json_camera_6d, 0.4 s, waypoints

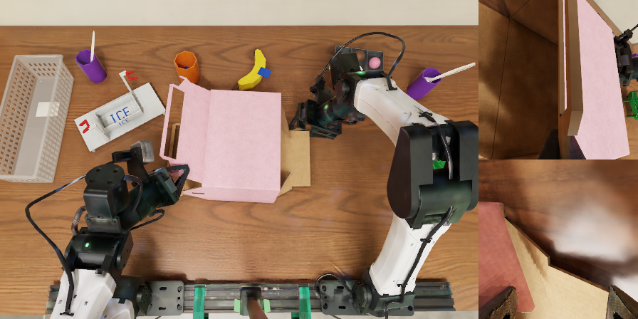R 163 -77 823, -44 27 86, 89 23 39, 59. L -115 22 659, 56 -48 67, 67 -21 -71, 3. Camera 788, 1 -33 -94
{"right": {"position": [0.163, -0.077, 0.823], "rotation": [0.090, -0.936, 0.340, 0.893, 0.227, 0.389], "gripper": 0.059}, "left": {"position": [-0.115, 0.022, 0.659], "rotation": [-0.480, -0.852, -0.207, 0.673, -0.207, -0.710], "gripper": 0.003}}

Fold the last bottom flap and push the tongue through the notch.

{"right": {"position": [0.141, -0.072, 0.821], "rotation": [0.065, -0.937, 0.343, 0.892, 0.209, 0.400], "gripper": 0.060}, "left": {"position": [-0.116, 0.022, 0.659], "rotation": [-0.483, -0.850, -0.209, 0.674, -0.210, -0.708], "gripper": 0.000}}
